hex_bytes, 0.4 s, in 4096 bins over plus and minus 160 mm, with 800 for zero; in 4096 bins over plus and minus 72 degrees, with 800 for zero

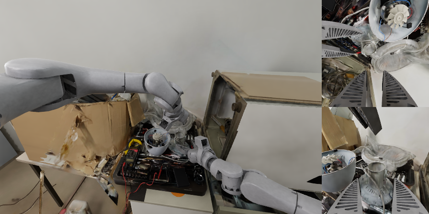R 143 552 574, -32 38 87, 94 -1 34, 92. L 113 414 611, 26 72 65, -76 -26 60, 43. Base. Camera 644, 0 47 88, 100 -1 0

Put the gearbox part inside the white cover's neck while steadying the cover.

8C27FD4798008027FF38C800800800800800800A3B800800800
